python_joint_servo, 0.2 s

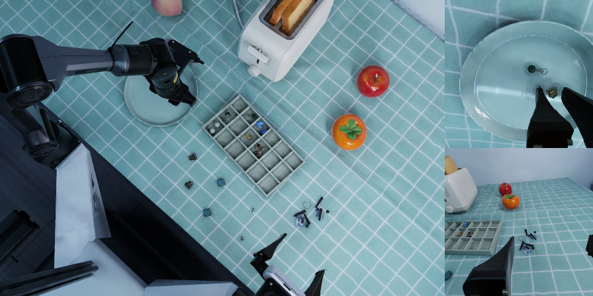R joints 3 1 2 -8 23 11, 172 -299 125, 93 0 -37, -4 -100 -8, 100. L joints -25 102 -55 -2 48 -35, 268 165 23, -1 1 -100, 14 -99 -1, 29. Camera 113 -146 1030, 14 13 -98, 66 -75 -1
right.servo_j([0.053, 0.009, 0.026, -0.144, 0.410, 0.199])
right.gripper.move(0.100)
left.servo_j([-0.435, 1.773, -0.965, -0.028, 0.836, -0.607])
left.gripper.move(0.029)

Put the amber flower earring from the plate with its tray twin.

left.servo_j([-0.436, 1.787, -0.960, -0.028, 0.821, -0.607])
left.gripper.move(0.031)
